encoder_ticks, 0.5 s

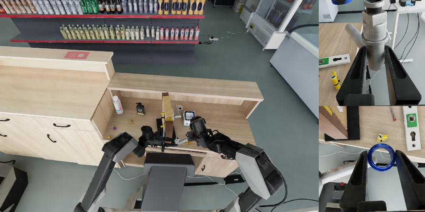R joints 34 94 -65 15 -22 16, 358 -179 297, 66 6 -74, 11 -99 2, 32. L joints -37 135 -63 -69 -56 11, 318 -79 254, -6 -100 -1, -100 6 -1, 20. Camera -59 5 1013, 65 1 -76, 1 -100 0
2432,3121,1304,2221,1798,2232,32,1622,3587,1334,1266,1415,2174,20

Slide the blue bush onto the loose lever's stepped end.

2560,3106,1190,2322,1819,2180,0,1622,3587,1334,1266,1415,2174,0
